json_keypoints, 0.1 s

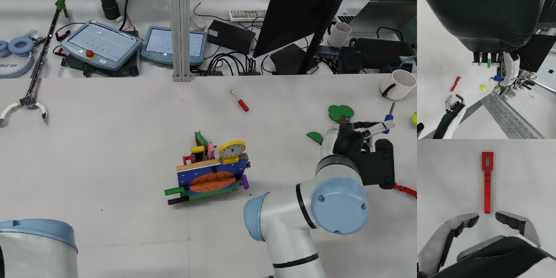R 439 -737 63, 11 17 -98, 84 -54 0, 28, tips 25 108 203, 30 148 205, 11 102 144, -14 105 142, -31 108 141. L 531 -477 300, 28 -94 19, 51 -2 -86, 14, tips -28 104 208, -30 132 209, -15 98 148, 10 103 143, 26 109 141. Camera 189 -13 804, 52 -6 -85, -5 -100 4
{"right": {"points": [425.9, -757.8, 180.2, 418.6, -724.7, 62.7, 458.8, -750.3, 62.6], "thumb": [25.2, 108.5, 203.4], "index": [29.5, 148.5, 205.5], "middle": [11.0, 102.3, 144.2], "ring": [-14.0, 104.6, 142.2], "little": [-31.4, 107.9, 141.2]}, "left": {"points": [497.3, -364.2, 277.5, 539.5, -477.5, 285.5, 522.4, -476.8, 314.5], "thumb": [-28.1, 103.6, 207.9], "index": [-30.4, 132.5, 208.5], "middle": [-14.5, 97.9, 148.0], "ring": [9.8, 103.3, 143.4], "little": [26.4, 108.6, 140.6]}}

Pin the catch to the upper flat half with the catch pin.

{"right": {"points": [426.8, -758.3, 175.3, 417.6, -723.7, 57.8, 461.7, -751.8, 57.7], "thumb": [25.1, 108.8, 203.2], "index": [29.5, 147.9, 205.3]}, "left": {"points": [496.9, -364.7, 278.3, 535.6, -477.9, 292.4, 525.5, -477.4, 309.6], "thumb": [-28.3, 103.0, 208.3], "ring": [9.7, 103.3, 143.1], "little": [26.4, 108.6, 140.5]}}
